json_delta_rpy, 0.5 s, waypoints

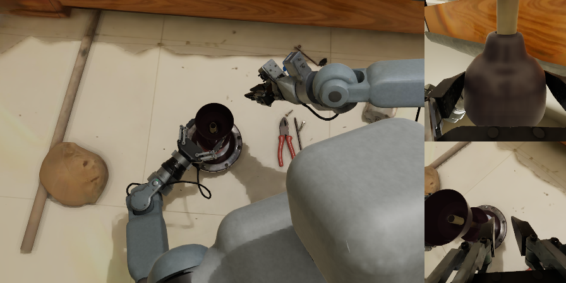R 403 -79 313, 42 43 -80, 48 -85 -21, 25. L 366 41 254, 47 -88 10, 88 47 -1, 93. Camera 53 156 1364, 23 -8 -97, -34 -94 0

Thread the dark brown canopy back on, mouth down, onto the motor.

{"right": {"position": {"x": -21.6, "y": 7.2, "z": -49.9}, "rotation": {"roll": 6.8, "pitch": -12.7, "yaw": 5.9}, "grip": 0.52}, "left": {"position": {"x": -1.2, "y": 1.1, "z": 38.0}, "rotation": {"roll": 0.0, "pitch": -0.1, "yaw": 0.0}, "grip": 0.77}}
